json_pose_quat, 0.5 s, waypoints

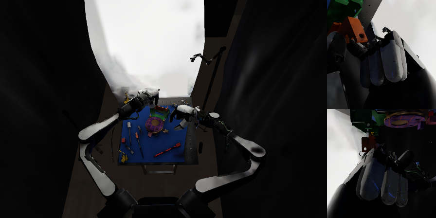R 401 -85 172, -48 86 -17, -88 -47 8, 41, tips 46 107 67, 49 41 73, 27 75 4, 40 74 -11, 54 71 -26. L 545 24 147, -23 -67 -71, 95 -30 -2, 3, tips 32 -89 67, 27 -61 70, 13 -73 13, 26 -76 -3, 41 -77 -15. Camera -139 -24 1206, 53 0 -85, 0 -100 0
{"right": {"position": [0.401, -0.085, 0.172], "rotation": [0.306, -0.641, 0.414, 0.569], "gripper": 0.041, "thumb": [0.046, 0.107, 0.067], "index": [0.049, 0.041, 0.073], "middle": [0.027, 0.075, 0.004], "ring": [0.040, 0.074, -0.011], "little": [0.054, 0.071, -0.026]}, "left": {"position": [0.545, 0.024, 0.147], "rotation": [0.219, 0.745, 0.548, -0.312], "gripper": 0.003, "thumb": [0.032, -0.089, 0.067], "index": [0.027, -0.061, 0.070], "middle": [0.013, -0.073, 0.013], "ring": [0.026, -0.076, -0.003], "little": [0.041, -0.077, -0.015]}}

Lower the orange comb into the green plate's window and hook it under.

{"right": {"position": [0.393, -0.095, 0.168], "rotation": [0.289, -0.666, 0.391, 0.566], "gripper": 0.047, "index": [0.049, 0.042, 0.073]}, "left": {"gripper": 0.000}}
